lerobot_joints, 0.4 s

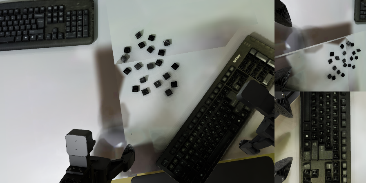R joints -13 -29 41 -114 -76 86 -48, 257 -95 24, 13 12 -98, 69 -72 0, 92. L joints 45 58 0 -123 58 25 10, 276 281 45, 53 -29 -80, -28 -95 16, 92. Camera 180 175 865, 26 2 -96, -15 -99 -7
{"right_j1.pos": -13.5, "right_j2.pos": -29.3, "right_j3.pos": 40.5, "right_j4.pos": -113.5, "right_j5.pos": -76.1, "right_j6.pos": 86.5, "right_j7.pos": -47.6, "right_grip.pos": 100, "left_j1.pos": 44.7, "left_j2.pos": 57.6, "left_j3.pos": 0.3, "left_j4.pos": -122.6, "left_j5.pos": 58.4, "left_j6.pos": 24.8, "left_j7.pos": 10.3, "left_grip.pos": 100}

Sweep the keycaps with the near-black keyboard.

{"right_j1.pos": -21.6, "right_j2.pos": -29.9, "right_j3.pos": 51.2, "right_j4.pos": -106.8, "right_j5.pos": -73.9, "right_j6.pos": 79.1, "right_j7.pos": -42.6, "right_grip.pos": 100, "left_j1.pos": 32.0, "left_j2.pos": 65.9, "left_j3.pos": -5.7, "left_j4.pos": -118.1, "left_j5.pos": 53.3, "left_j6.pos": 31.7, "left_j7.pos": -0.1, "left_grip.pos": 100}
